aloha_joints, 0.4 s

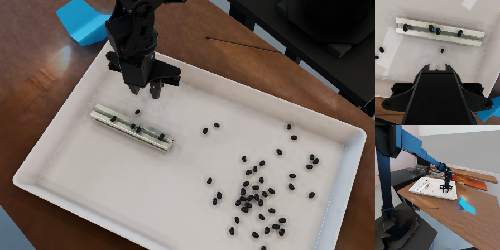R joints -11 20 9 0 61 -43, 344 -70 37, -1 0 -100, 52 -85 -1, 24. Camera 516 209 533, -31 -35 -89, -74 67 0
[-0.194, 0.353, 0.162, 0.001, 1.071, -0.746, 0.43]

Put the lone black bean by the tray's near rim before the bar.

[-0.227, 0.355, 0.270, -0.001, 0.960, -0.823, 0.45]
